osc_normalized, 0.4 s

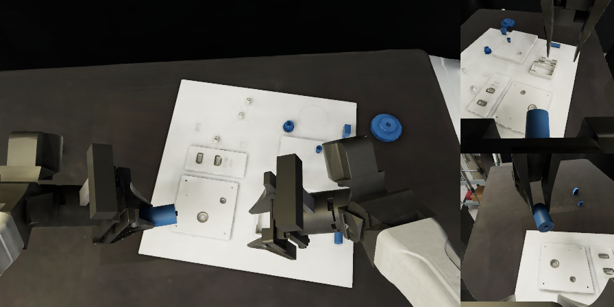R 311 -72 111, 11 86 -50, 99 -14 -3, 52. L 343 102 110, 11 -84 -53, -99 -13 1, 28. Camera 154 -14 735, 42 -4 -91, -7 -100 1

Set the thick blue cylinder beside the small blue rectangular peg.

[-0.029, -0.080, -0.033, 0.003, 0.009, -0.231, -0.41, 0.098, 0.260, -0.065, 0.000, 0.004, 0.208, 0.40]
